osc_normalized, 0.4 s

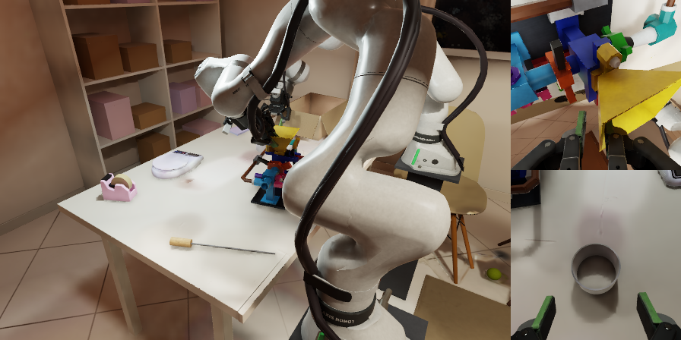R 634 -297 96, -6 70 -71, 100 9 0, 86. L 399 64 206, -40 -52 -75, 22 -85 48, 19. Camera -104 936 642, 49 -73 -48, -83 -55 -1

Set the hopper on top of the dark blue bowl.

[0.000, 0.000, 0.000, 0.000, 0.000, 0.000, -0.99, 0.017, 0.027, 0.038, 0.000, 0.000, 0.000, 0.55]
